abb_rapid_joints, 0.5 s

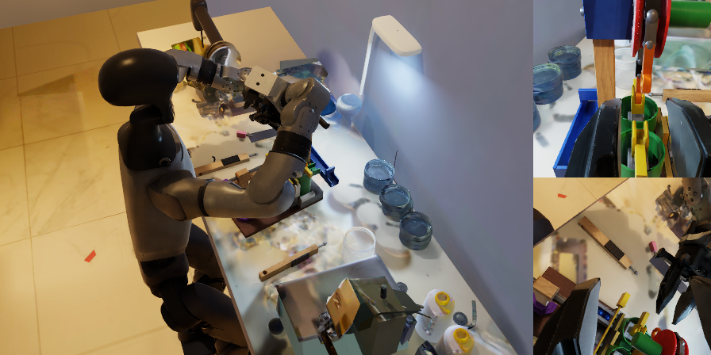R joints -111 -59 58 12 59 9 88, 222 3 325, -29 70 -65, 67 63 38, 49. L joints -69 79 -78 5 -86 -18 -54, 305 81 181, 22 -97 -14, -98 -22 0, 23. Camera -43 -771 1028, 22 63 -75, 94 -33 0
T_ROB_R: MoveAbsJ [-110.7,-59.1,57.6,11.6,59.0,8.7,88.1], vmax, fine, tool0;
T_ROB_R: g_MoveTo 48.6;
T_ROB_L: MoveAbsJ [-68.6,79.4,-78.2,5.0,-85.6,-18.2,-53.6], vmax, fine, tool0;
T_ROB_L: g_MoveTo 22.6;

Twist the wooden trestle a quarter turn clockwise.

T_ROB_R: MoveAbsJ [-109.9,-52.2,67.0,8.6,45.9,-5.9,91.3], vmax, fine, tool0;
T_ROB_R: g_MoveTo 49.8;
T_ROB_L: MoveAbsJ [-68.6,79.4,-78.3,4.8,-85.3,-18.2,-53.4], vmax, fine, tool0;
T_ROB_L: g_MoveTo 21.9;
